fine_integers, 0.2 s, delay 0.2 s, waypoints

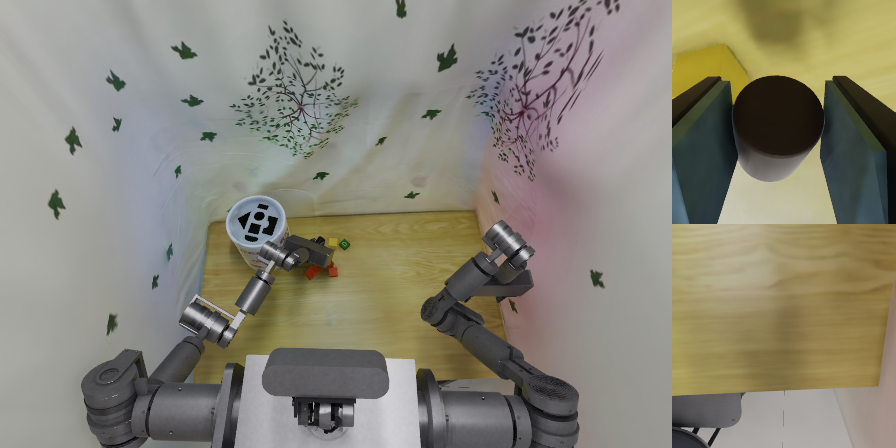R 319 -411 231, 0 -1 -100, 2 -100 1, 82. L 546 74 67, 58 -20 -79, 35 94 2, 28. Camera -19 -18 1266, 48 2 -88, 3 -100 -1
31895,-41075,23119,31269,308,9,8200,54599,7410,6746,4533,24464,-1240,2829

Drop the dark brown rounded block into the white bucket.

31907,-41021,23129,31283,313,16,8200,51766,7412,16032,-1983,24913,-3404,1520
